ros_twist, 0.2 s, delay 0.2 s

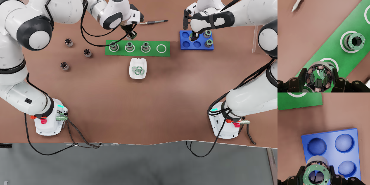R 484 -350 109, 0 -3 -100, 100 -9 0, 47. L 477 61 118, 11 -13 -99, -75 -66 0, 46. Camera -238 3 1142, 31 -1 -95, 2 -100 1

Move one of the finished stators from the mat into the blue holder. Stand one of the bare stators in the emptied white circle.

right_twist: {linear: {x: 0.004, y: -0.038, z: -0.079}, angular: {x: 0.02, y: -0.01, z: -0.02}}
right_gripper: {position: 0.007}
left_twist: {linear: {x: -0.051, y: -0.267, z: 0.000}, angular: {x: 0.00, y: 0.00, z: 0.00}}
left_gripper: {position: 0.006}
